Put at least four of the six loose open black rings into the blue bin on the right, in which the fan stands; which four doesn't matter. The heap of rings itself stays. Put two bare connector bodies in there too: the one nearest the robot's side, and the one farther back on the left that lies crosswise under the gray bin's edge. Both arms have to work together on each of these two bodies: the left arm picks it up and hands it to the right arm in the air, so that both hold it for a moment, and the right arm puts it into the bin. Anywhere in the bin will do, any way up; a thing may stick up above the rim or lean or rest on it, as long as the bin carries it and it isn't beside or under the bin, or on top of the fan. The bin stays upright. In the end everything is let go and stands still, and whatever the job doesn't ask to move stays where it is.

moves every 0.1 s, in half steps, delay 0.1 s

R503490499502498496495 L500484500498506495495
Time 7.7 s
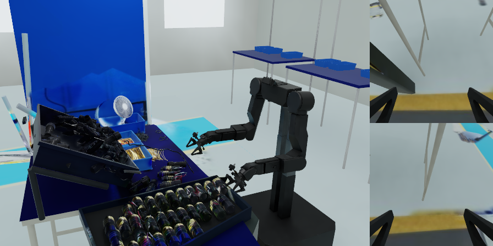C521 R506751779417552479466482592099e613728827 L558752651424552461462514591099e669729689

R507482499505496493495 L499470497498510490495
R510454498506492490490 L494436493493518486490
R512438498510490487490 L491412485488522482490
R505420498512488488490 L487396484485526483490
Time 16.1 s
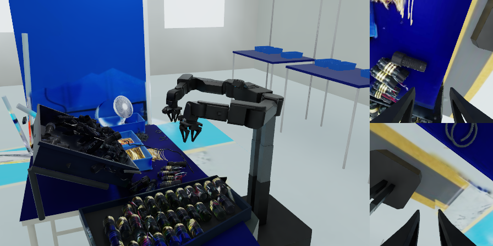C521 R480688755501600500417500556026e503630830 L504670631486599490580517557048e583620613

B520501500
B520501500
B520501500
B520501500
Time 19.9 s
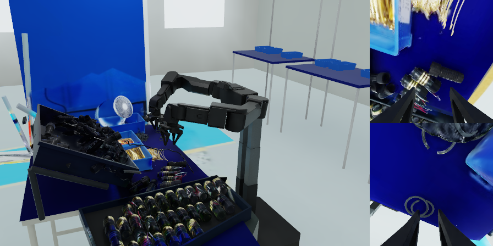C521 R454696742501600500417501556026e477623813 L480670621486599490580517557048e560620603

R498496499
R498496499
R498496499
R498496499
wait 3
R500504500 L497500497499500502500
R500512500 L494500493498502504500
R502518501 L489504489497502507500
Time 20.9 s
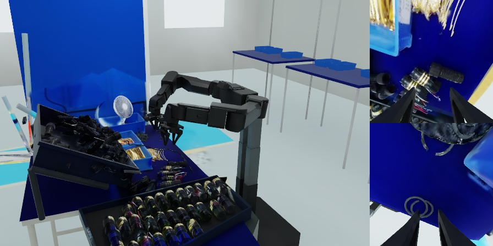C521 R453696742500600500417500556026e477623813 L480670621486599490580517557048e560620603

R504522502e497490486 L485506483498502510500e502474505
R504526502e495488485 L482508482499504513500e503470508
R500518506 L482506465489502511500
R500510504502500501495 L478512474495504511500
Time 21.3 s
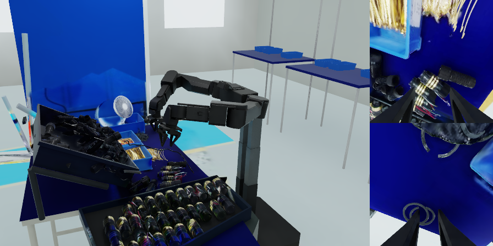C521 R453699741500600499417501556025e477622811 L476671618476596488580526553048e560617604

R502508505503502499495 L478512474497506514500
R503508503503500499490 L478516474497504514500
R506508502501498498490 L478518474497504514500
R508508501501498498491 L480518470498504514500
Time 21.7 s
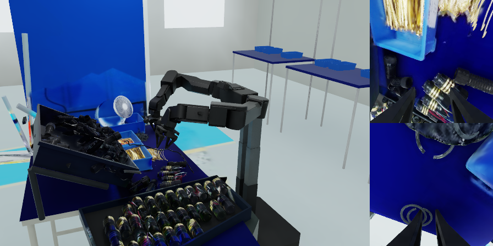C521 R453699742500600500418500557016e477622810 L470672614465592485580538547048e560619604

R507508503501498498493e499490493 L482516469498502514500
R506506502501498498495e499490493 L482516469498502514500
R508508501503498497495 L482516471498504514500
R506486500501498498495 L480518470497504512500
